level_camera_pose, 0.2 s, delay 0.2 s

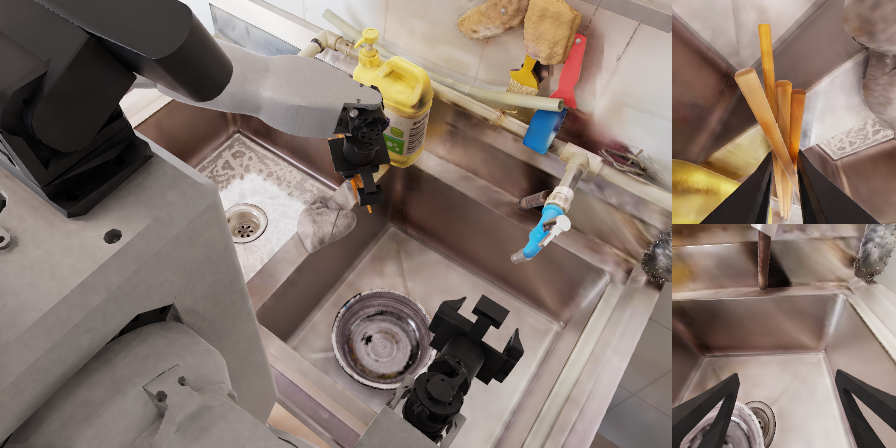R 244 786 354, 56 35 75, 80 2 -60, 89. L 40 803 669, -5 97 22, -98 0 -22, 22. Camera 1041, 0 83 56, 100 0 0
R561696338556535575580502440089 L510701417495597522402500478022

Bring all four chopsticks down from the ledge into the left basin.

L510699417495598521403500478000
